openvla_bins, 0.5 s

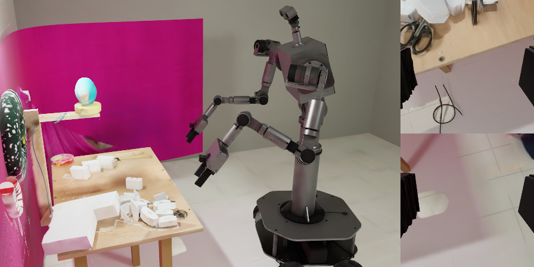R -70 30 2555, -60 77 22, -7 -32 94, 72. L -5 178 1630, -57 78 27, -3 -34 94, 72. Base. Camera 843, 0 -94 -34

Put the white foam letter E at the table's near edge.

128 128 128 128 128 128 255 128 128 128 128 128 128 255 148 127 123
